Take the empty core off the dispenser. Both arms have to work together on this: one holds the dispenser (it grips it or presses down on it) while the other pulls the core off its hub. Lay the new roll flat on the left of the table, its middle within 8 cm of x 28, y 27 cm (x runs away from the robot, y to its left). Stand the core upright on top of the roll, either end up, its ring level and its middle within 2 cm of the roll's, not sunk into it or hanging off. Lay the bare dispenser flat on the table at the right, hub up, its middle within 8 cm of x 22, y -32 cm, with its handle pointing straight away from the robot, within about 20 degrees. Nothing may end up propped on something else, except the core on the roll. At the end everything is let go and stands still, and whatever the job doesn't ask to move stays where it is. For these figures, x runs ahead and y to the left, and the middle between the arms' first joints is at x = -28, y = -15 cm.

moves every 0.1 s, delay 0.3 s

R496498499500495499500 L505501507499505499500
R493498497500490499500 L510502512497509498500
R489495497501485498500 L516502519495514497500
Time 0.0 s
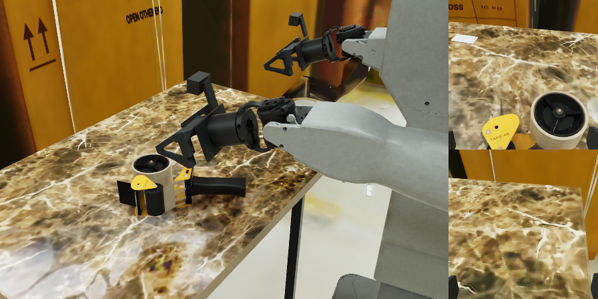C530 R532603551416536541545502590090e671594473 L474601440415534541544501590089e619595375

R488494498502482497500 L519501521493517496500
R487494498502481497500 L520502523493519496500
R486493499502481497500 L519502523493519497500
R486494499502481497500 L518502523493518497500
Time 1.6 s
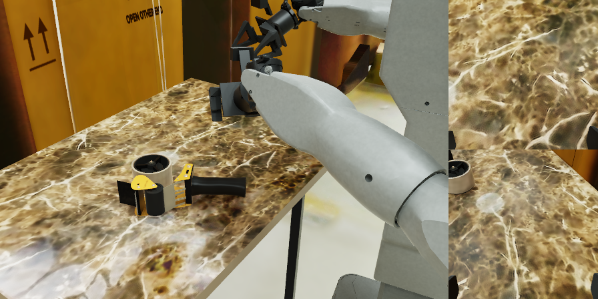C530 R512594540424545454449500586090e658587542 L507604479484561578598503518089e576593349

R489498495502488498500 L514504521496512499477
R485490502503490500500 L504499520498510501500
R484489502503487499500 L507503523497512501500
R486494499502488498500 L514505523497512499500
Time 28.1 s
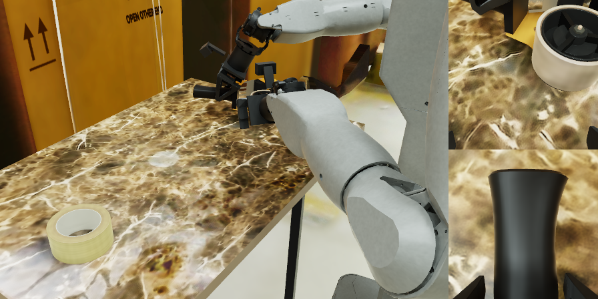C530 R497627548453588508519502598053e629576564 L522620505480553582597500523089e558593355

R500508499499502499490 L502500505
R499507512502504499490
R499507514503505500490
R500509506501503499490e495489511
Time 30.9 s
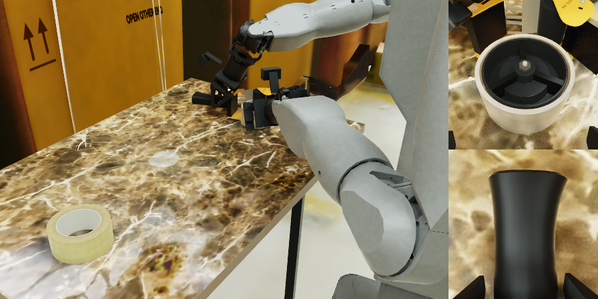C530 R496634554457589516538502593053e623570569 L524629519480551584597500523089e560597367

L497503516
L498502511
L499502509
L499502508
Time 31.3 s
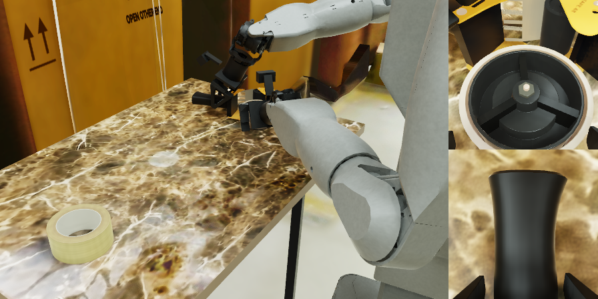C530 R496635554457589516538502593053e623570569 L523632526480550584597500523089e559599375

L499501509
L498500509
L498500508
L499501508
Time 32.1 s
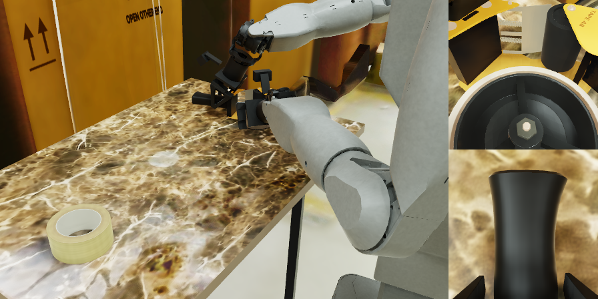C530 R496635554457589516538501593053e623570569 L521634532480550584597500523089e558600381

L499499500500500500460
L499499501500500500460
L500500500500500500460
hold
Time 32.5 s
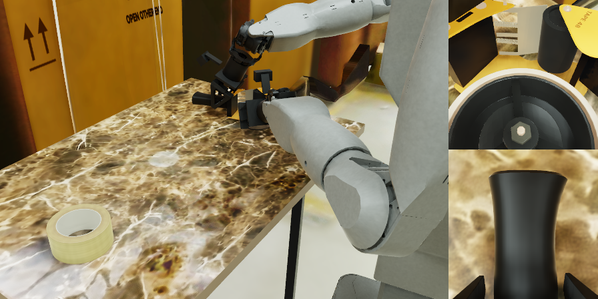C530 R496635554457589516538501593053e623570569 L522634533481550585598500522083e558600381

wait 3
L500492500
L500483500
L499478500
L499472502
L499468503
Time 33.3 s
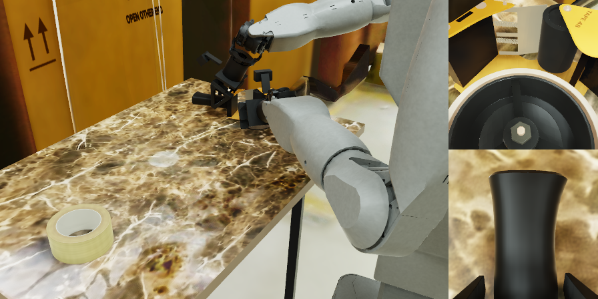C530 R496635553457589516538502593053e623570569 L522634532481551584598500522083e558600381

L499468502
L499466502
L499469501
L500483500
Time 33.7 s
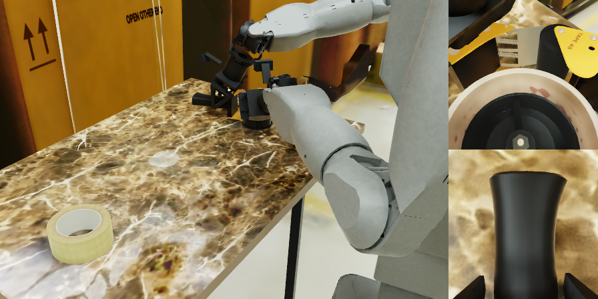C530 R496635553457589515537502593053e623570569 L522626532481552583598500522083e557600381

L500494499
hold
L501502499
L501502499
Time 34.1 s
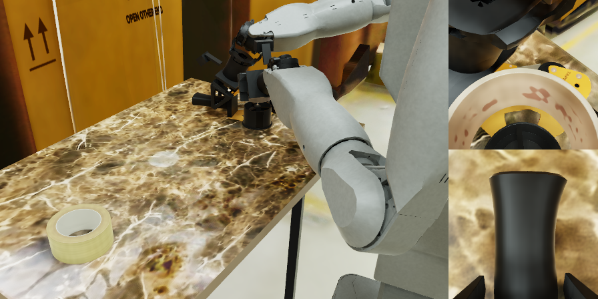C530 R496635553457589515537502593053e623570569 L522615533481550585598500522083e556600382

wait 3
R500499501501500500524 L501499485
R500500501501500500524 L502497471
R500500501500500500522 L499499459500498500490
R500500495498499500505e497492507 L498502457499496500490
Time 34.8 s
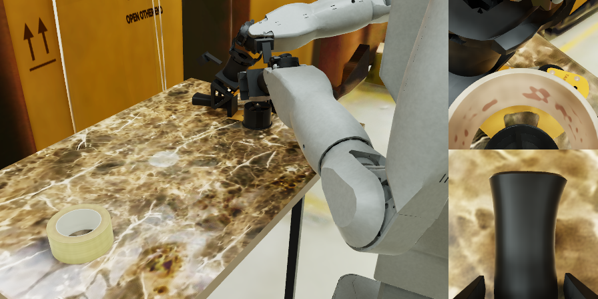C530 R496635553457589515537502593053e623570569 L522615533481549585598500522083e556600382

R499499493e496490509 L499502458499496500490
R498497497 L502501473
R497496500 L496501474500495499490
R500499498 L489500469500490500490
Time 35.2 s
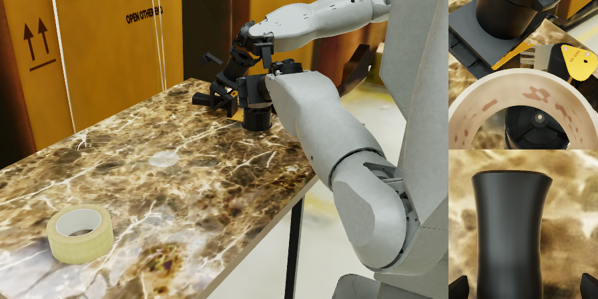C530 R497636554458589517538500592076e623570570 L520614519477550584597501526083e558598369

R502503496 L487500464500488500490
R502503497e496491508 L499503475500494499490
R501502499e496490508 L497505475500493499490
R498497504 L489501471500490500490
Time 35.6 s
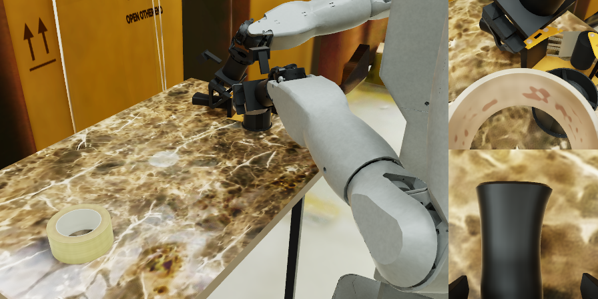C530 R495634555457589517538500592076e622568571 L515612508468549581593501536083e563596360

R497496504 L483500464500487500490
R501501499 L495503478500493499490
R504496497 L497504478500493499490
R505488497e501488510 L491501473500490499490
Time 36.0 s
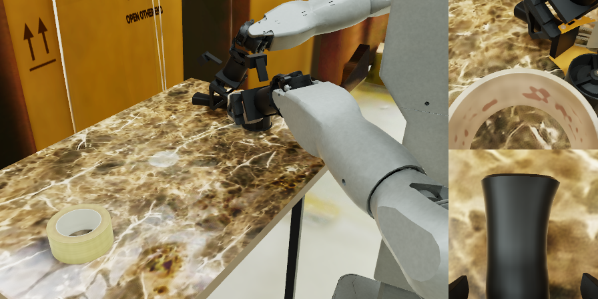C530 R495634554457589517538501593076e622566573 L510613497458549576588501548083e570594353

R504480499e501486512 L484499465500486500490
R500482503 L495503479500492499490
R501477503501500502500 L497503480500493499490
R507473498501499502500 L491501474501490499490
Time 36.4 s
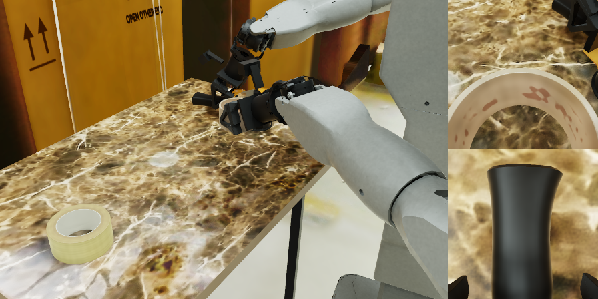C530 R497633553458590516538501593076e622565574 L506613488450549571582500558083e575593349

R510467497501498502500 L483498465500487500490
R507479499e505484512 L494502479500493499490
R509483499501497504500e511482513 L497502481500493499490e521498499
R512479497502495507500 L491500475501490499490e524499501
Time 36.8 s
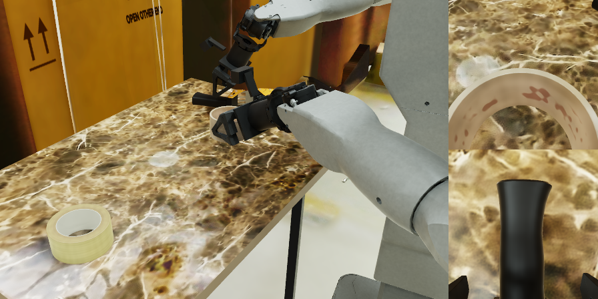C530 R498623552456588517537501593076e624560578 L500613475438549561571501571083e582591345

R518474496502494509500 L486500466501486500490
R514486499502496505500 L495503480500492499490
R515490498502496504500 L495503480500492499490
R514487496502495506500 L489500474501490499490
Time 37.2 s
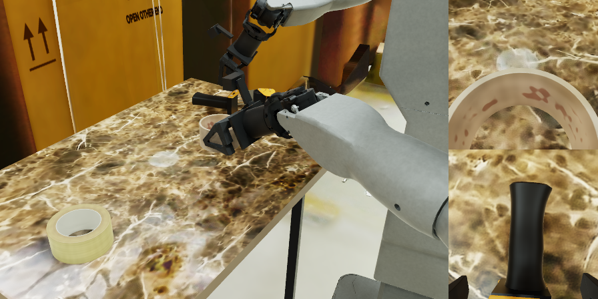C530 R502614551449584516531501595076e629554582 L495613465431549552561501580083e589590344

R518483490501493508500 L484498466501487500490
R515491497501496505500 L493501479500492500490
R513495500502498503500 L495502481500492499490
R510493499502497504500 L490501475501490499490
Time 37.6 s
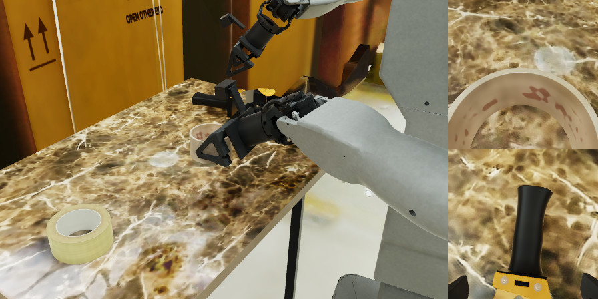C530 R506608549441580515526501597076e636550585 L491614457425550544551500586083e594589344

R511490494501495505500 L484500466501487500490
R509494495500497503500 L492501479500492500490e514501508
R506499502 L494502481500492499490e514502510
R502502502 L491502477501490500490
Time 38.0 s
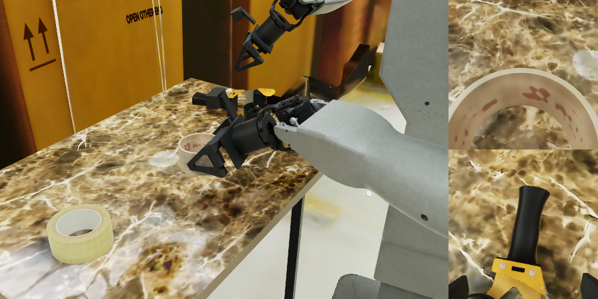C530 R511604548434574513519500598076e643545587 L485613444419550531536500593083e600589345

L488501473500489500490
L491501479500492500490
L497502490500496499490
L498502491500496499490e510502510
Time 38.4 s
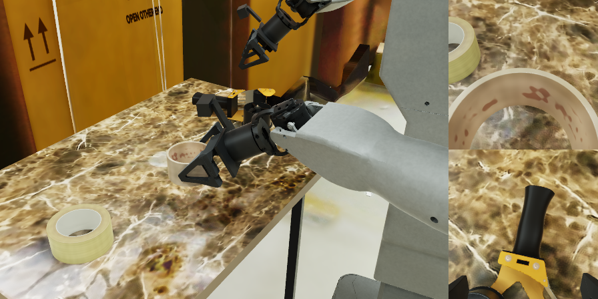C530 R513602547433573512517500598076e646543587 L480613435415549521524500597083e604590348

L496501489500496500490e510503512
L496501489501496500490
L498502492501497499490
L498502493500497499490
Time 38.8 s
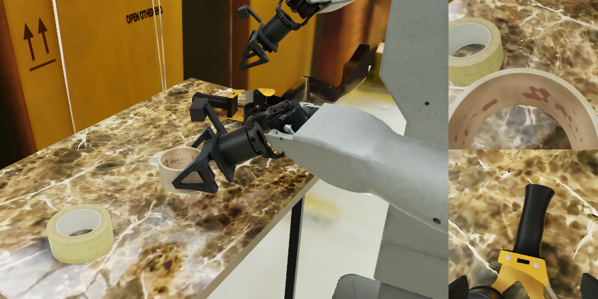C530 R513603547433573512517500598076e646543587 L477613429414549514516500599083e606590351

L497501493500497500490
L497501494500497500490
L497500493e507503511
L498500495500498500490e508503511
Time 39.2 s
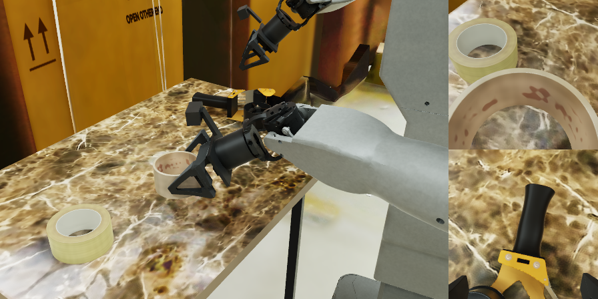C530 R513603547433573512517500598076e646543587 L476613426414549510512500599083e608591353

hold
L501501502
hold
hold
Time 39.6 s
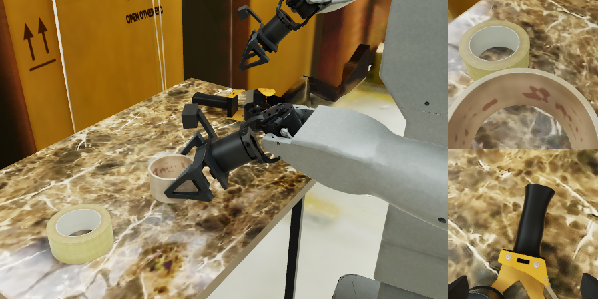C530 R513603547433573512517500598076e646543587 L475613423413549507508500600083e610592356

hold
L486501497
L472503495
L461502493
L457497494
L459498495
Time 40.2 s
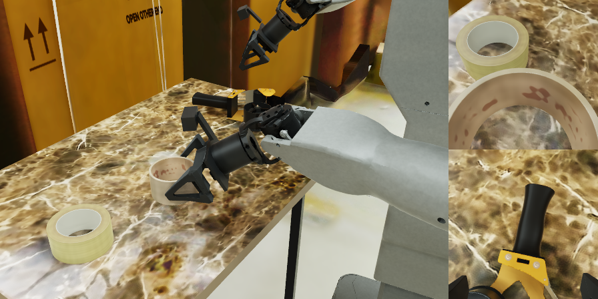C530 R513603547433573512517500598076e646543587 L473615423414551507508500600083e609592357

L473498497
L473498497
L469502495
L462502494
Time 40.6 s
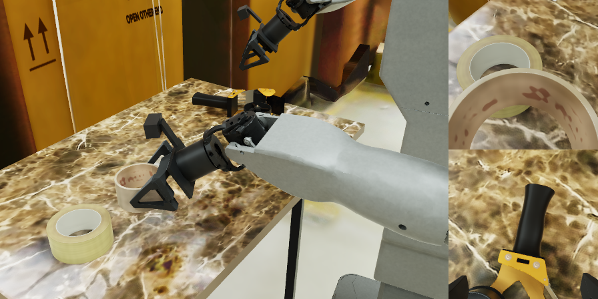C530 R513603547433573512517500598076e646543587 L458615421414550507508500600083e597596359

L470496495
L471497496
L471499496
L470504495e477503508
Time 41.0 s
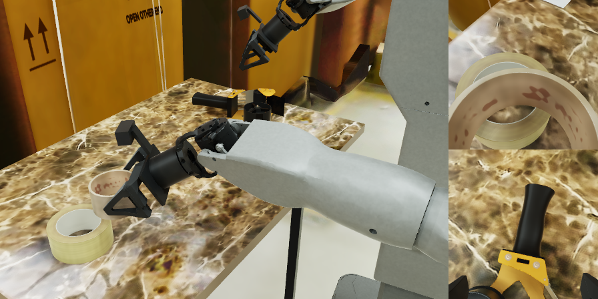C530 R513603547433573512517500598076e646543587 L449618419414551507508500600083e589597360

L474499496e481502507
L483503498
L490507499
L494510500
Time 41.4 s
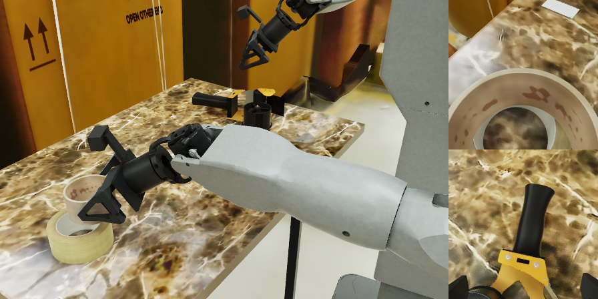C530 R513603547433573512517500598076e646543587 L439619417414551507508500600083e581598362

L495510498
L496504500
L496502501
L497503501
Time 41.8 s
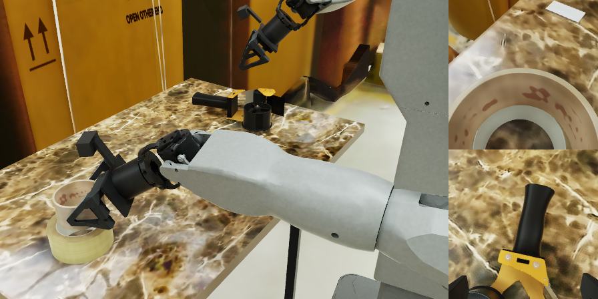C530 R513603547433573512517500598076e646543587 L434622416414551507508500600083e578599363

L498504501
L498506500
L498504500
L499502500
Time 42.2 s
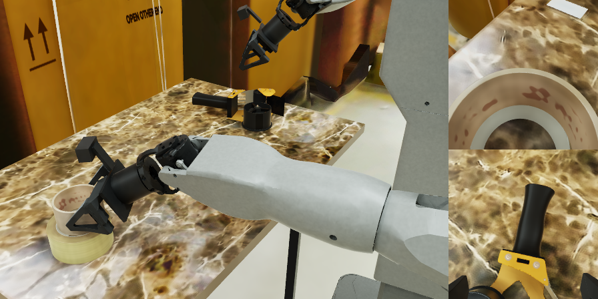C530 R513603547433573512517500598076e646543587 L433624416414550507508500600083e577599364

hold
L500501500500500500514
L500501500500500500508
L500501500500500500507
